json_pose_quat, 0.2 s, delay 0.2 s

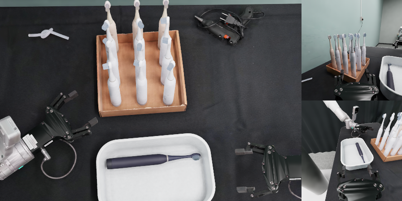R 364 -179 119, 4 95 -30, 100 -5 -3, 69. L 505 152 97, 60 -80 0, -80 -60 -2, 69. Camera 171 7 978, 37 0 -93, -1 -100 0
{"right": {"position": [0.364, -0.179, 0.119], "rotation": [0.416, -0.590, -0.552, -0.419], "gripper": 0.069}, "left": {"position": [0.505, 0.152, 0.097], "rotation": [0.310, 0.629, -0.323, 0.635], "gripper": 0.069}}

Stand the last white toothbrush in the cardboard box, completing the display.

{"right": {"position": [0.365, -0.179, 0.126], "rotation": [0.417, -0.583, -0.553, -0.424], "gripper": 0.070}, "left": {"position": [0.497, 0.165, 0.102], "rotation": [0.311, 0.628, -0.321, 0.637], "gripper": 0.070}}
